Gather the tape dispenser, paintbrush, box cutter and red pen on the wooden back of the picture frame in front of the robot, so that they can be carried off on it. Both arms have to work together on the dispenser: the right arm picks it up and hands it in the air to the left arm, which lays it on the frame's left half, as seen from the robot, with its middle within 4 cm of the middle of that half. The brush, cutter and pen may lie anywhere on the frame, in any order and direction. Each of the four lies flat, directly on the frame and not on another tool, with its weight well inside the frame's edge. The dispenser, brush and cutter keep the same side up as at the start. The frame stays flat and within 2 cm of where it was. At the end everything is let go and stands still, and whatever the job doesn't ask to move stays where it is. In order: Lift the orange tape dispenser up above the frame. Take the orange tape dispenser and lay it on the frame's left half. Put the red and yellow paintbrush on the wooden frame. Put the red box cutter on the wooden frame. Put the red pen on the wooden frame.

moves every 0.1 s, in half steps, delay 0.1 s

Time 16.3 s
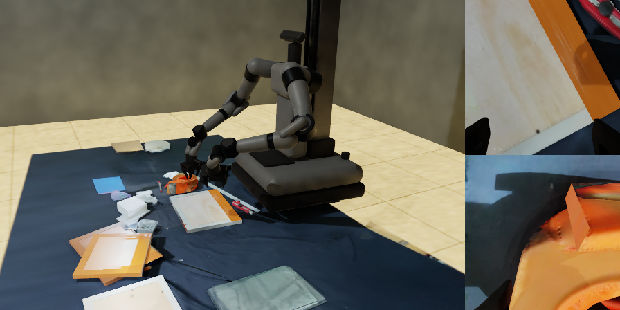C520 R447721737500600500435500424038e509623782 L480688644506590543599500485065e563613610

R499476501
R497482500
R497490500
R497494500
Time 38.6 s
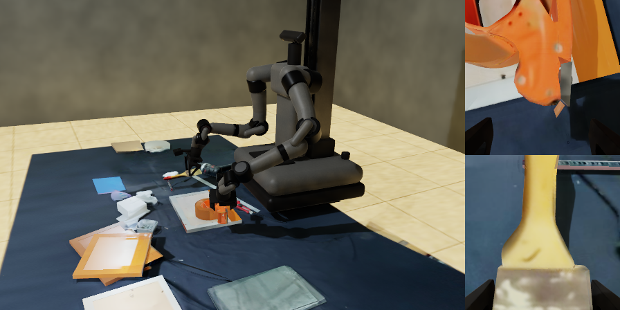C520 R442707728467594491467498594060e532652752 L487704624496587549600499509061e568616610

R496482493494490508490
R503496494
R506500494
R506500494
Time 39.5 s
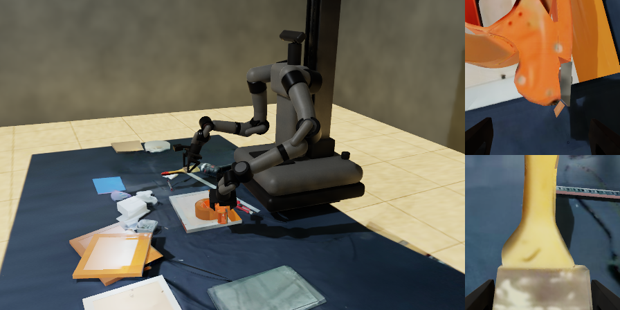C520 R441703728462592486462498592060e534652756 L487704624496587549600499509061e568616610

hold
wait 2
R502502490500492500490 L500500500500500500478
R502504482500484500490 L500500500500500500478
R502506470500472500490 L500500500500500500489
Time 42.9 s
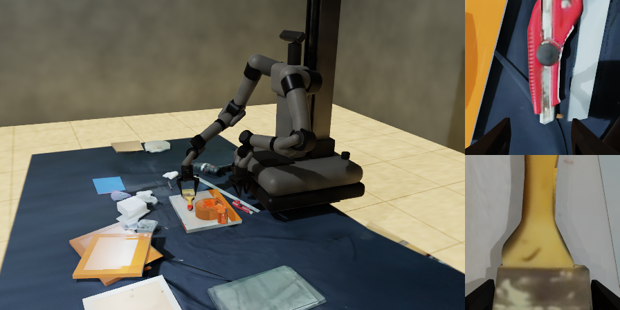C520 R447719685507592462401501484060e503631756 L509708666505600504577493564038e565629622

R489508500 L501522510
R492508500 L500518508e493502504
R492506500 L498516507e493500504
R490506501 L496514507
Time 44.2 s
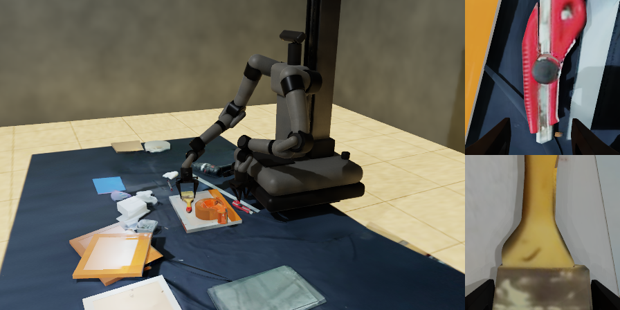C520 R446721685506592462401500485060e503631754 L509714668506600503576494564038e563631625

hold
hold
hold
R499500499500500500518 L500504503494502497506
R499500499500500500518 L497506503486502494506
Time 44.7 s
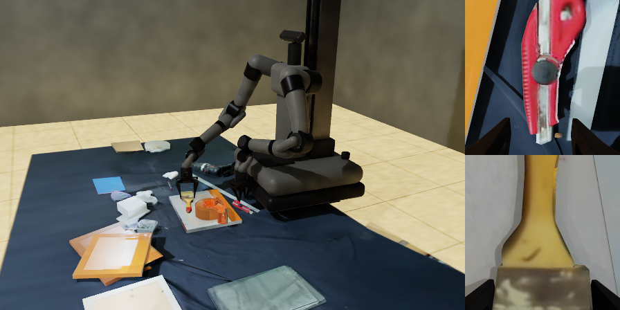C520 R446721685505592462401499485060e503631754 L509715668506600503577494564040e562631626

R500500500501500499516 L493504504479500490500
L484502501475500491500
R501486499 L487502504475500491500
R503472500 L489500503475500491500
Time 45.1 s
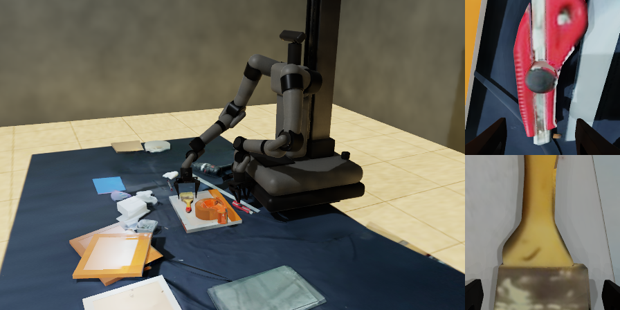C520 R445722685505592462401500486076e503631755 L510718669513599489577497564044e553632631

R498448504 L483512497483500494500
R498432510 L483528502
R494450514 L496524504
R484476535508496506500 L501514501
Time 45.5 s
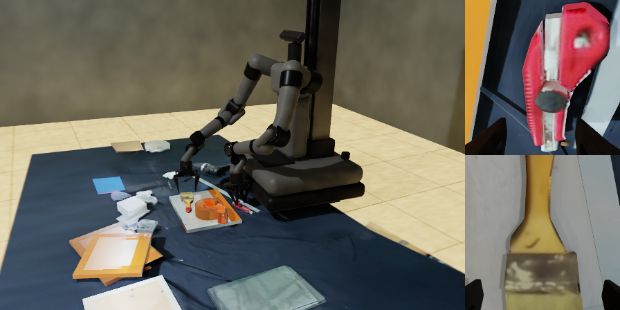C520 R444712686504592462401499487076e503629760 L507721669516596479577501564044e543629637

R480488558514492509500 L503512503
R474490572518492510500 L503514503
R467488573520492512500 L503512503
R466486566517490512500 L503512503e487490504
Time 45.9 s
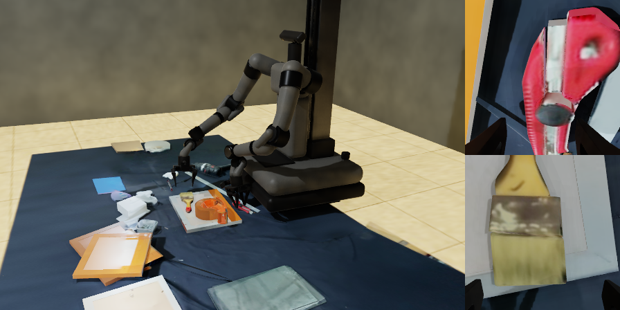C520 R440710697499596471402494484076e502625765 L508724669516596478577502564044e542629638

R470490564515490510500 L501512504e486490505
R483494546511494506500 L496504498
R482496548513494505500 L493500498
R478494555515492507500 L496498498
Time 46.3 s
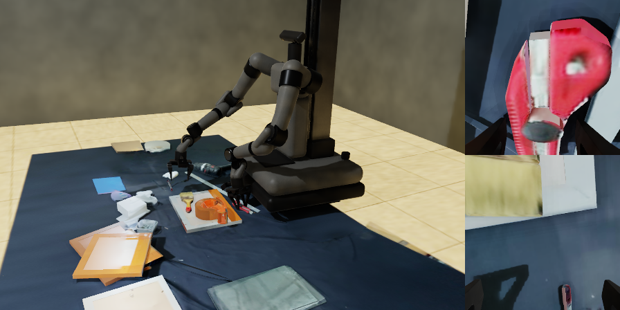C520 R434709708493598479403488479076e500621769 L509726670517596480577500564044e541629639

R467492567518492510500 L496498498
R478496552513494507500 L496498498
R482506551511494506500 L497498497
R479510550511494506500
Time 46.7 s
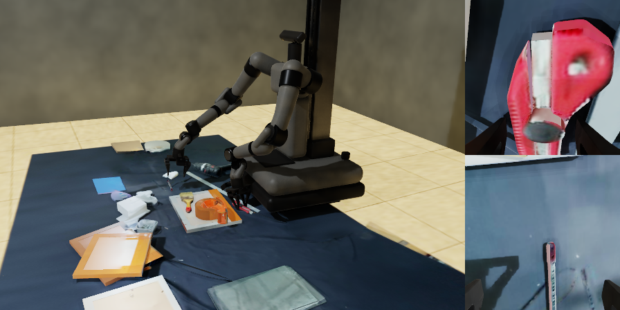C520 R429707718487598487405484473076e500618772 L509726670517596480577500564044e540628639

R476512559514496506500 Le490490498
R475506549510496507500 Le489488500
R482500528506496506500 L497498497
R484504521
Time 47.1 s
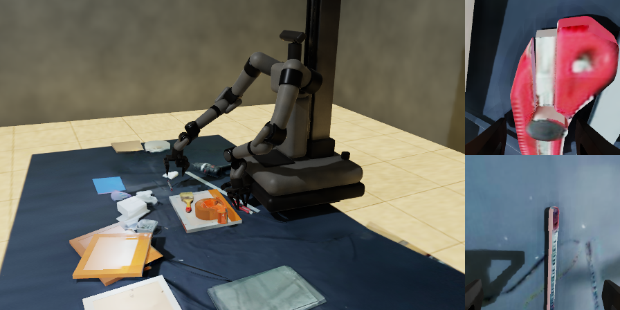C520 R426710726485599494406484469076e500618772 L508726669517596479577500564044e539627639

R484508518
R484508518
R491508505
R494508503
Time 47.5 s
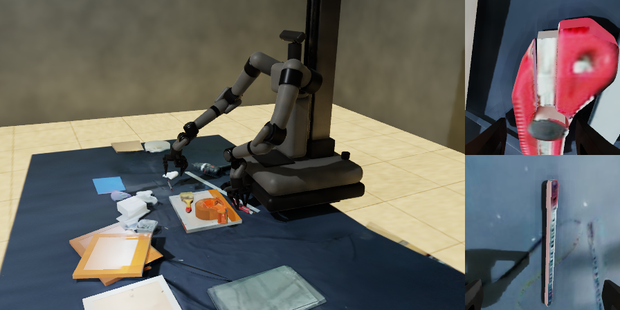C520 R423712731484599496407483469076e499618772 L508726669517596479577500564044e539627639

R493508507
R491506505
R491506505
R496504501
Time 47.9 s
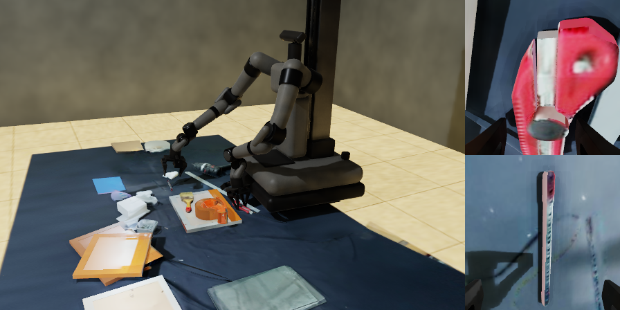C520 R422714733483598496407483469076e499618771 L508726669517596479577500564044e539627639

hold
hold
R497498497
R497498497
hold
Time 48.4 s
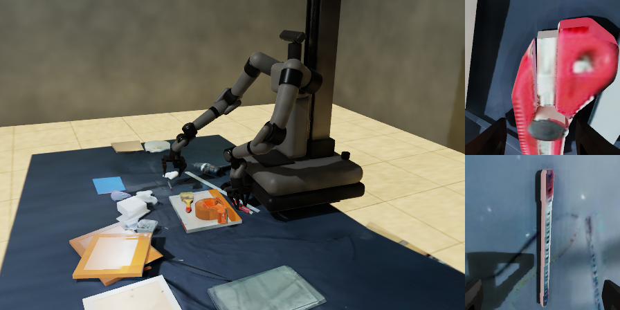C520 R421714733483598495407483468076e499619770 L508726669517596479577500564044e539627639

hold
hold
R497510489506502503460 L500500500500500500460
R498520477513504505460 L500500500500500500460
R499528462515504505465 L500500500500500500470
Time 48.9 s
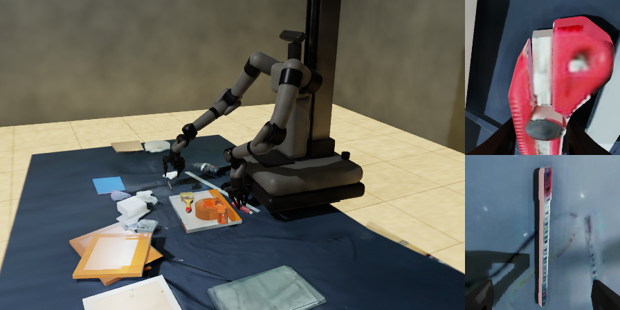C520 R421715733482598498407482469052e499620768 L508726669517596479577500564031e539627639

R504532455517502503485 L500500500500500500470
R501524466510502502500 L500500500500500500470
R499516479
R496514496 L500490500
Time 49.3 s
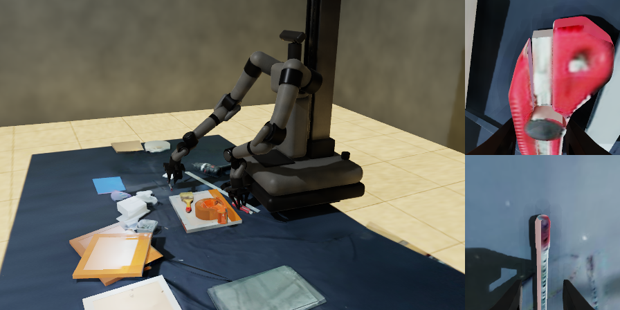C520 R421722726480598507406483469026e498623758 L508726669517596479577500564031e539627639

R491514505 L500480500
R496508501 L493466498
R500500492 L492462494
R499496493 L490472493
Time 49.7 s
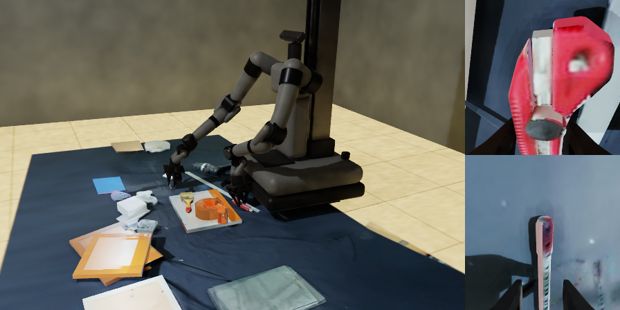C520 R421724728480598508406483470026e497624755 L508722670517597480577500563031e539626638

L492478494
L494480494
L492478494
L492480494
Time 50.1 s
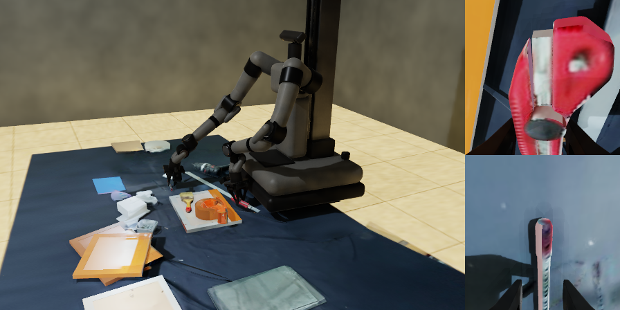C520 R421724728480598508406483470026e497624755 L507719670516597480577500563031e539625636

L493482496
L493482496
L493482496
L496486496e492484494
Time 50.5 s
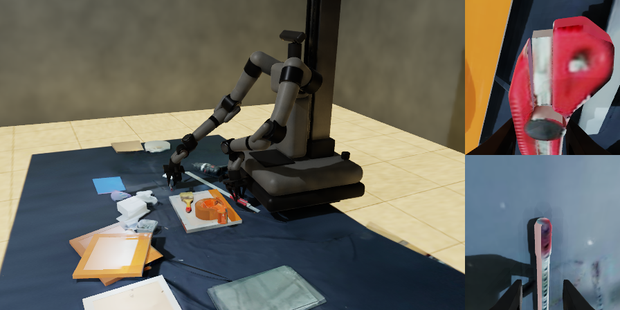C520 R420724728480598508406483470026e497624755 L505716669516597480577500563031e538623635

L496490496e493486496
L496494493
hold
hold
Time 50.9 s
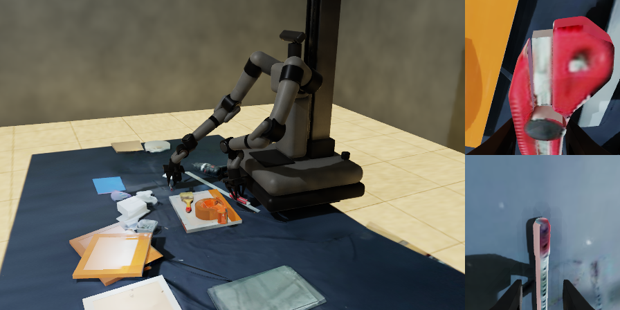C520 R420724727480598508406483470026e497624754 L505714668517596480577500564031e537622635

hold
R499504499501500501500
R496506498
R493506498
R494510500
R494508503
R497508500
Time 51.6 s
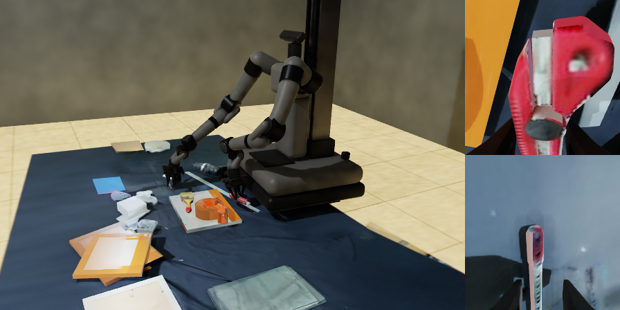C520 R419725727479597509407483469026e497624752 L505714668517596479577500564031e537622635

R501508499
R506508503
R508508506
R508510506
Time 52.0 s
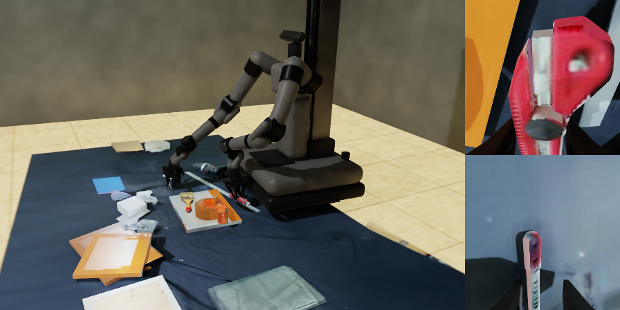C520 R419726726479597508407482469026e497624751 L505714668517596479577500564031e538622635

R508510506
R511512506
R513514507
R513512507
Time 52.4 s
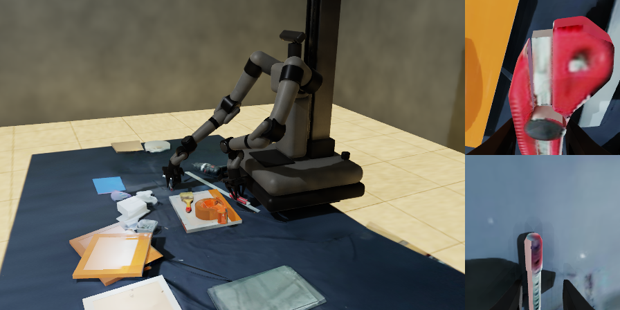C520 R420726726478597508407482468026e497624751 L505714668517596479577500564031e538622635

R513512507
R511512509
R510510507
R510510507
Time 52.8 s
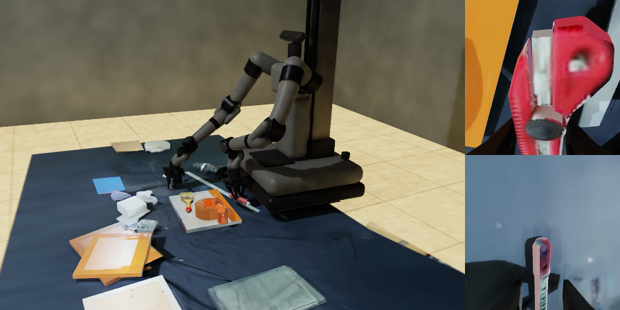C520 R420727726478597508407482468026e497625751 L505714668517596480577500564031e538622635

R510510507
R508510509
R508510509
R508510509
R500500500500500500500
R500500500
R501500501
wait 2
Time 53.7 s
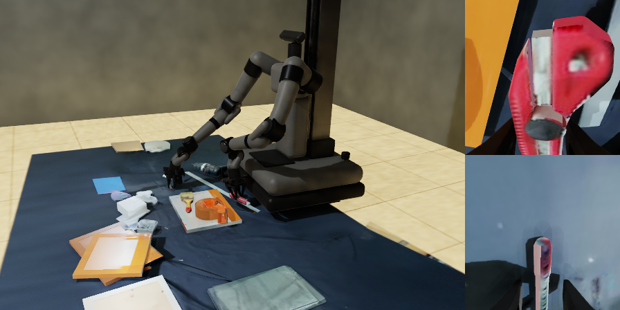C520 R420727726478597508407482468026e497625752 L505714668517596480577500564031e537622635

hold
hold
R501500501500500500475 L477500511500504500490
R501500501500500500475 L456500523500508500490
R499500501500500500488 L431496535500512503490
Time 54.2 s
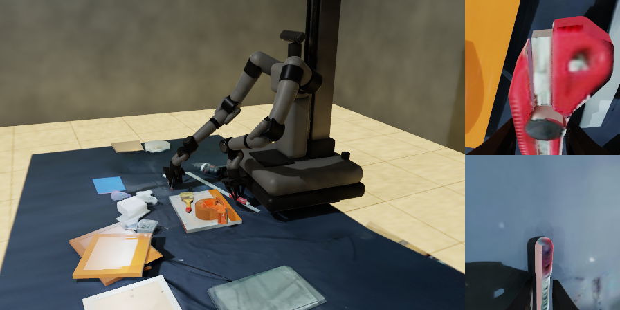C520 R421727726478597508407482468010e498625752 L504715669517596479578500563031e535621637

R500500500500500500493 L421494539501512504490
R499498499500500500493 L428494535500510503490
R500498500500500500493 L430494534500510503490
L430496537501512501490e454460577
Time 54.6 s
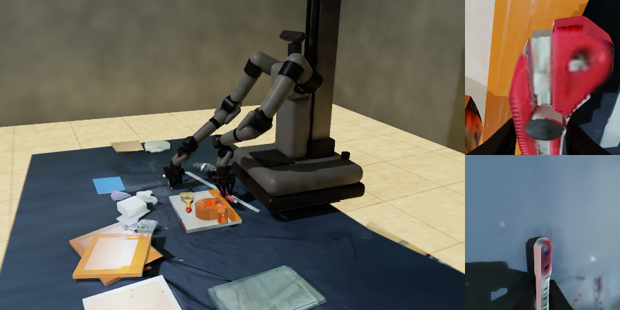C520 R421727726478597508407482468008e498625752 L491715676515596478582500557031e525615648

L437494533500510503490e462464573
L433490534500510503490
L437494538500510500490
L453494529500508500490
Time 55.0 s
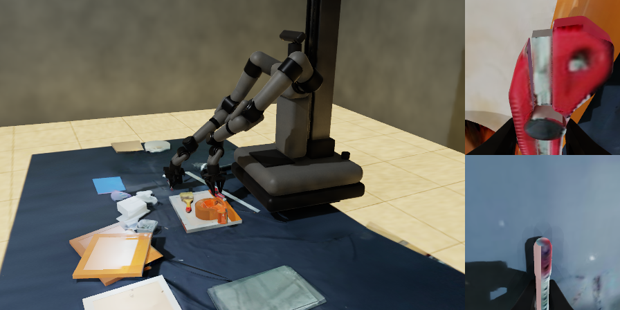C520 R421726726478597508407481468008e498625752 L479715681513596476586500551031e518609662

L464500529501506501490
L471512522503506500490
L476510512
L488512514
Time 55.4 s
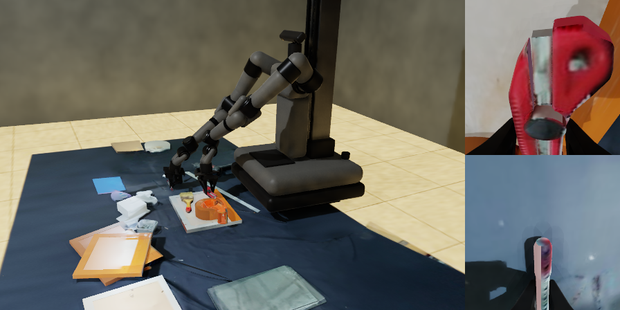C520 R421726726478597508407481468008e498625752 L471715685512596476588501547031e517608673

L495518513
L500520506
L503512506
L501510507e501510504
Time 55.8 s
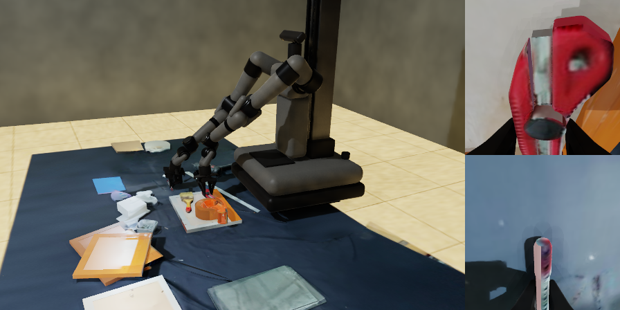C520 R421726726478597508407481468008e498625752 L470718685511596475589501546031e518609680

L497512506e501510504
L503512500
L510516502
L503514503
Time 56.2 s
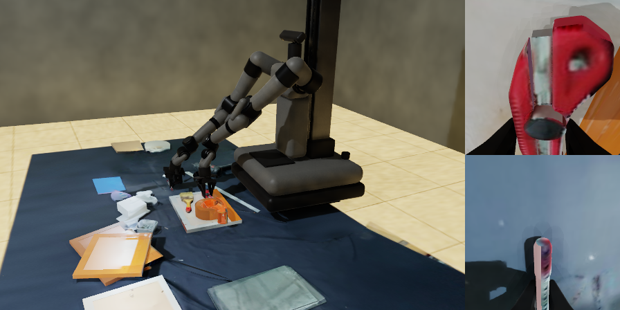C520 R421726726478597508407481468008e498625752 L469720686511596476589502546031e518611680

L504508504e502512493
L506504506e503510492
hold
L504500496
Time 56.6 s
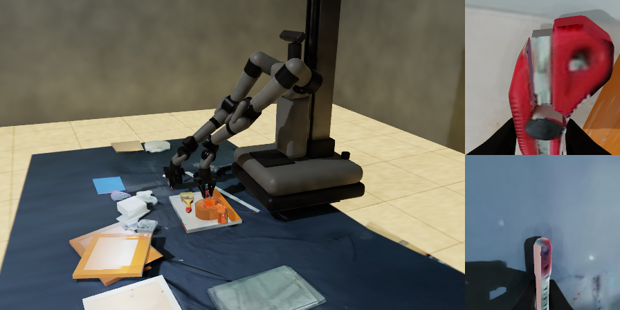C520 R421726726478597508407481468008e498625752 L469722687511597477589501546031e518612681

L503500494
L503500497
hold
hold
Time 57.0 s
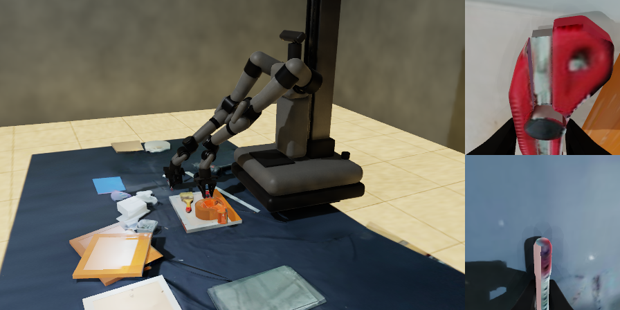C520 R421726726478597508407481468008e498625753 L469722687511597477589501546031e518612680

hold
R501492499500500500506 L501500499499500499518
R501482499 L501500499499500499518
R503474500 L501500501500500500516
R503472506 Le505514482
R504456507 L497490494e505514468
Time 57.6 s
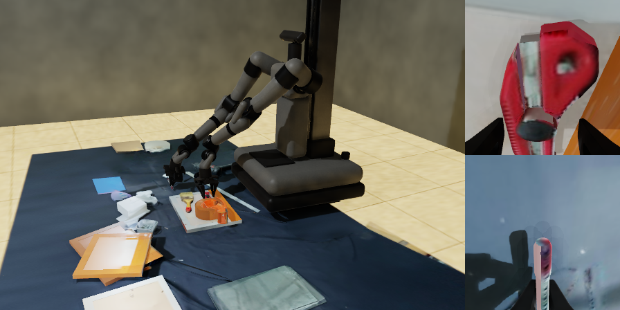C520 R421723725477597507407480468008e498624757 L470722687512597477589500546047e518612680

R504442504 L499482496
R504438504 L499468496
R497436506 L496460496
R494460506 L496444496
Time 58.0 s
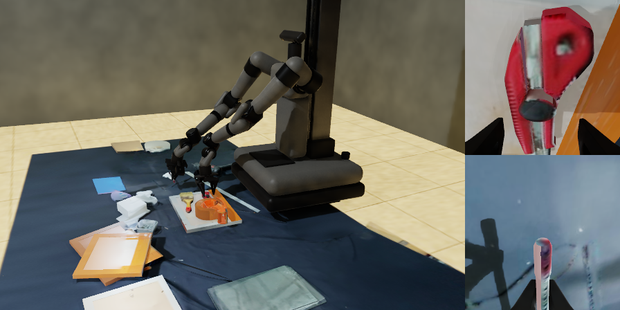C520 R424714725478597507407481468008e499621765 L470718687512597477589500546047e518613673

R493484504 L497430491
R498498504 L496444493
R498498504 L500450480501502501500
R498498504 L515448475504504502500
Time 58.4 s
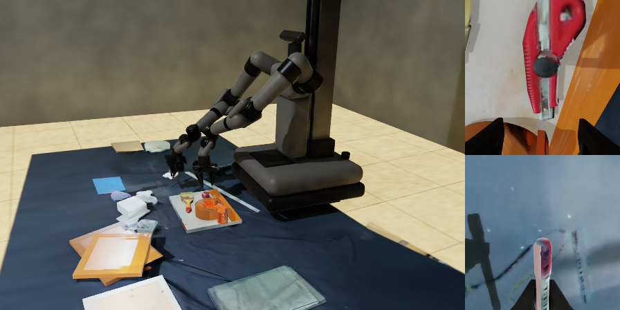C520 R423710725477597507407480468008e498619767 L469706688511597478589500546047e518609664

L515454455510506504500
L515470444514508509500
L524480430518508507500
L527480427521510508500
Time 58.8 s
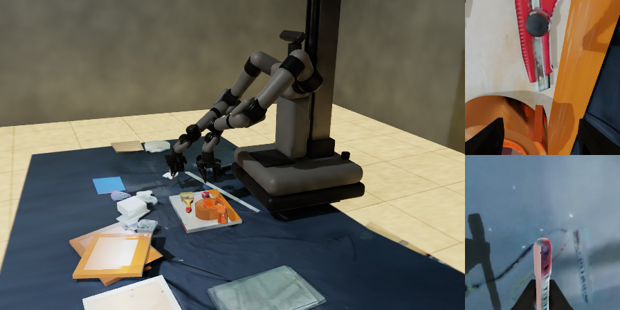C520 R423710725478597508407481468008e498619767 L474699681508599486591499542047e521605647

L515484449514506506500
L515484449513506507500
L521478455521512510500
L522478448518510507500
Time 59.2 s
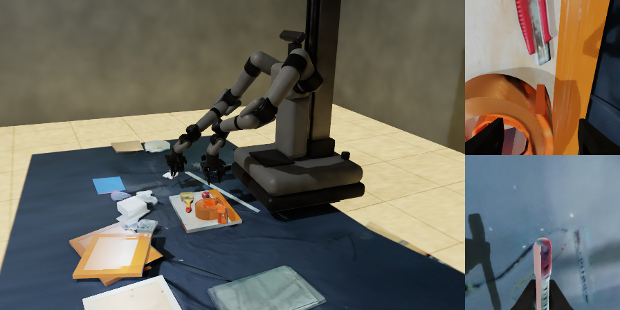C520 R423710725478597508407481468008e498619767 L478696671503600498594497535047e530601630

L521480433515506507500
L525474443521510508500
L527474447521510508500
L525478437517508506500
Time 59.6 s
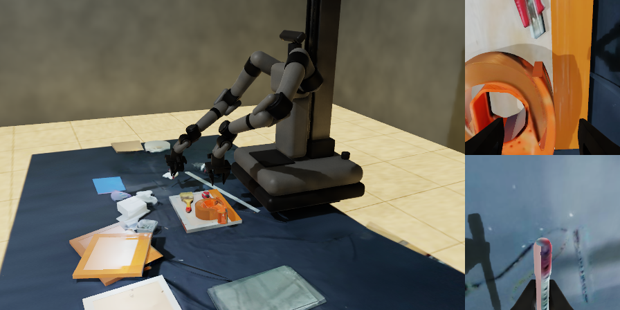C520 R423710725478597508407481468008e498619767 L482693660498599512596498529047e542594617

L524478452517508506500
L519478462515508507500
L516482468511508506500
L513486479508506503500
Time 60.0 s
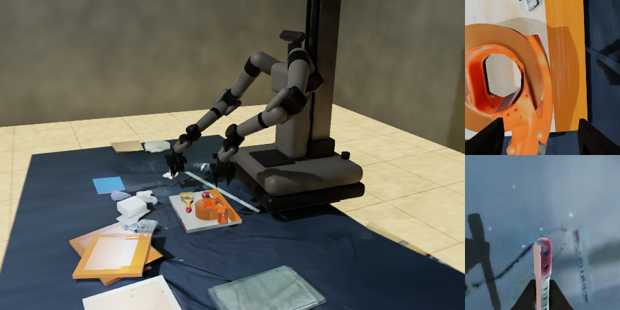C520 R423710725478597508407481468008e498619767 L487690650495597523597499524047e552588610

L509486486508504503500
L506486489508504503500
L509490489506504503500
L507492490504504502500
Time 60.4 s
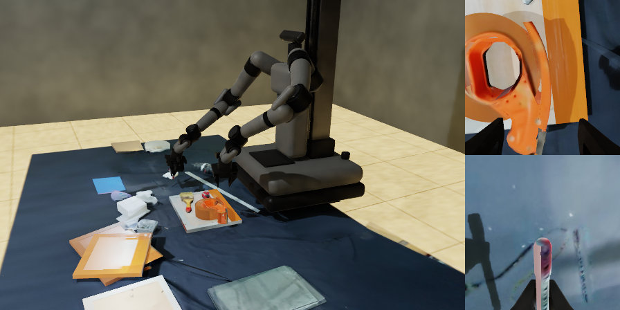C520 R423710725478597508407481468008e498619767 L488688647494596528598500522047e556585608

L506492492504504502500
L506492492506504503500
L507494487504504502500
L507496490
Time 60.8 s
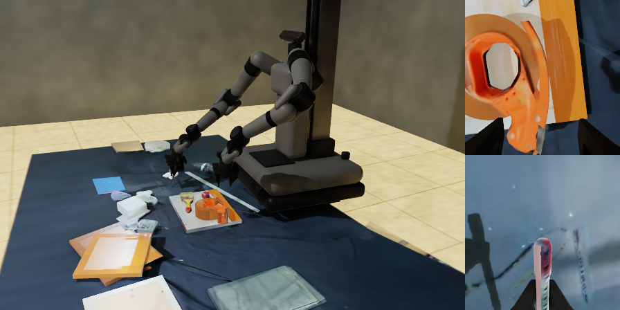C520 R423710725478597508407481468008e498619767 L489687645493595532598500520047e558584607

L504496496
L501496501
L501496501
L501496501
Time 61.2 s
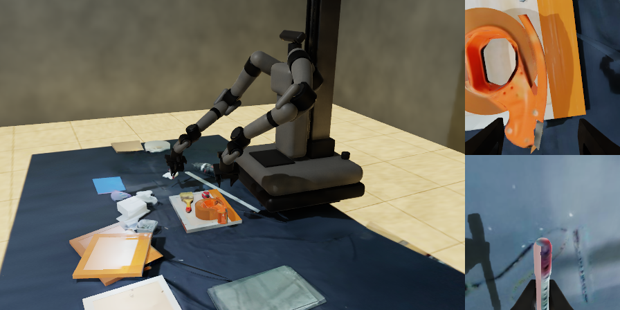C520 R423710725478597508407481468008e498619767 L490687644494594532598500519047e559583607

L501496501
L500496503
hold
L501498504
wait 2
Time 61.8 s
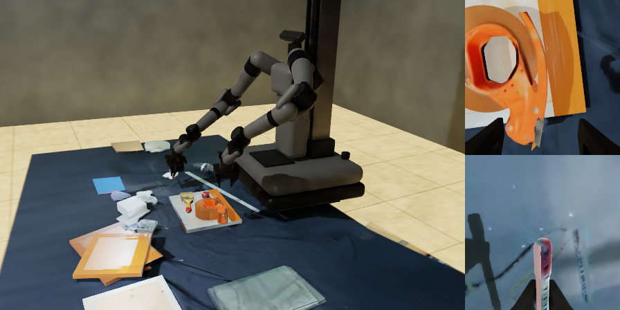C520 R423710725478597508407481468008e498619767 L490687643494595532598500519047e560583607

hold
hold
R510504488501500499500e502504493
R538510453506498494500e503516477
R577516407510496490500e507528458
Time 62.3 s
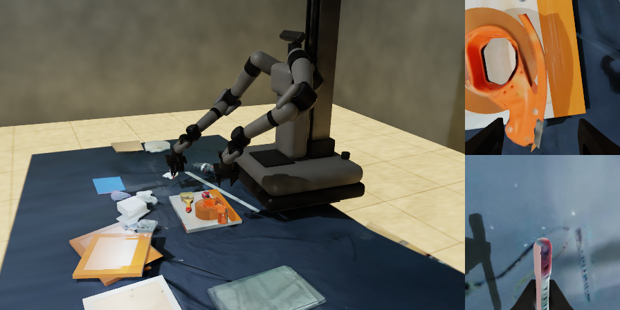C520 R424710726479597510406483469008e498619766 L490687644494594532598500519047e560583607

R611508347506492489500e511540439
R630496323502492490500e517544428
R634480330496496493500e520542428
R625466347492500494500e520534434
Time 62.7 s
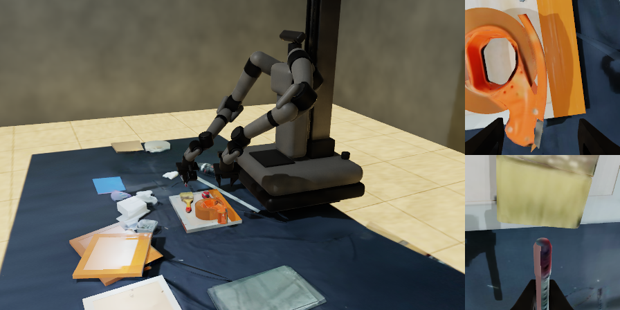C520 R445710700484597516407490466008e500625756 L490687644494594532598500519047e560583607

R602462375490502496500e518524444
R564472419492502497500e512516463
R529488464e507508485
R510500493
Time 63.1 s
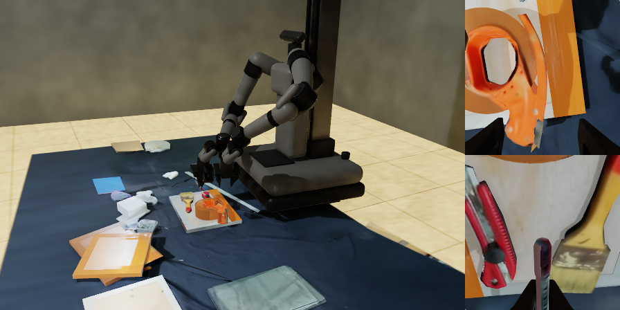C520 R461704679486598511406491467008e503629746 L490687644494594532598500519047e560583607

R507504499
R507504499
R507504499
R507504499
R506502497
hold
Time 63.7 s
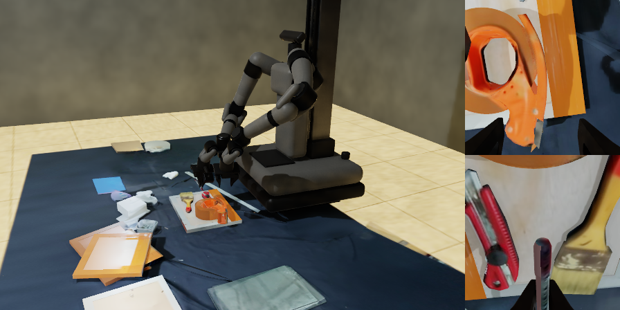C520 R462704679486598511406491467008e503630746 L490687644494594532598500519047e560583607

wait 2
R500530500
R500552500
R500546500
R499536499
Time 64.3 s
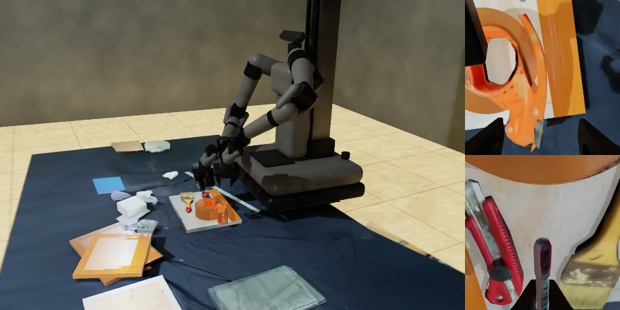C520 R463709679487599511406492467008e505632745 L490687644494594532598500519047e560583607

R492530491
R493532496
R496530498
R494522497497500503500
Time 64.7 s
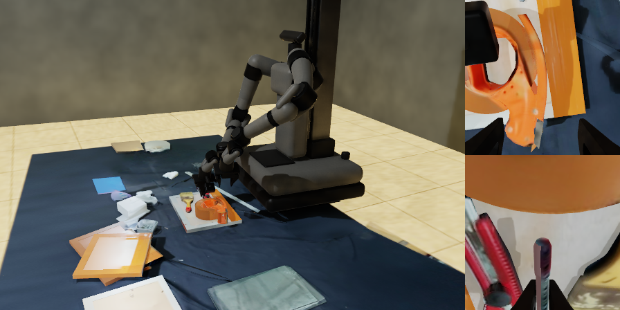C520 R463716679487599512406492467008e508635742 L490687644494594532598500519047e560583607

R493516496
R494512497
R493512498
R492512497
